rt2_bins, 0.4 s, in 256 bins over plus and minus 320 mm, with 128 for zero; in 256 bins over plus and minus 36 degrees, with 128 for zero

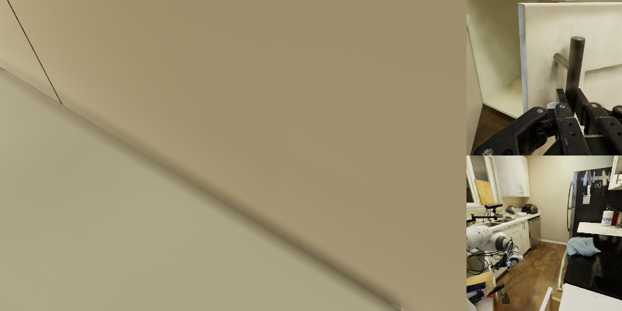R 590 -113 -309, 33 93 -17, 94 -33 1, 13. Camera -106 -1218 1119, 20 72 -66, 96 -26 0

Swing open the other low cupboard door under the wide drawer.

0 128 128 128 128 128 127 245
